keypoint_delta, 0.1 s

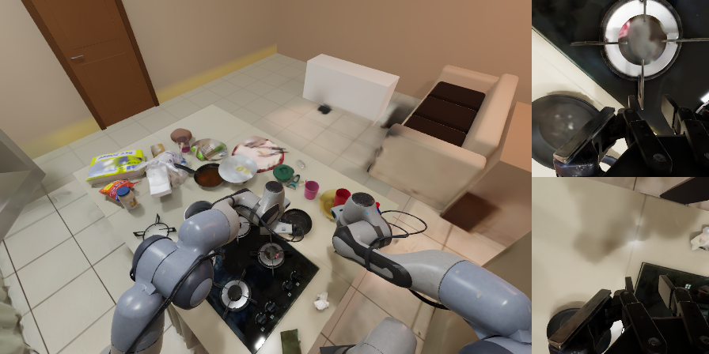R 312 932 452, 0 100 0, -45 0 -89, 35. L 35 1018 577, 0 100 0, -100 0 -4, 35. Camera 1139, 0 73 68, 100 0 0

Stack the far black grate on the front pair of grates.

R500501501499500496503500504 L498511498505500501496500500
